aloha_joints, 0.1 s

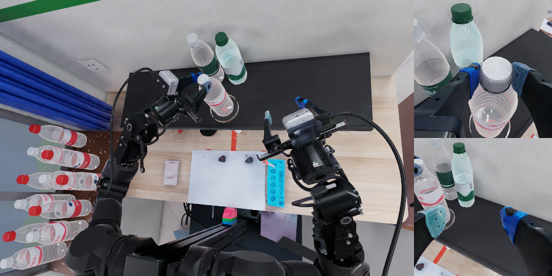R joints 1 42 30 129 67 10 -61, 321 -195 422, 88 40 -25, 41 -91 1, 55. L joints -47 -30 40 98 -53 0 40, 417 -3 377, 70 -67 -27, -69 -72 0, 30. Camera 151 -212 897, 20 34 -92, 8 -94 -33
[-0.813, -0.529, 0.693, 1.717, -0.919, -0.004, 0.695, 0.32, 0.018, 0.736, 0.532, 2.247, 1.174, 0.174, -1.067, 0.59]

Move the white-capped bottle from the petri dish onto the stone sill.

[-0.819, -0.530, 0.682, 1.726, -0.929, -0.010, 0.690, 0.00, 0.018, 0.736, 0.532, 2.247, 1.174, 0.174, -1.067, 0.60]
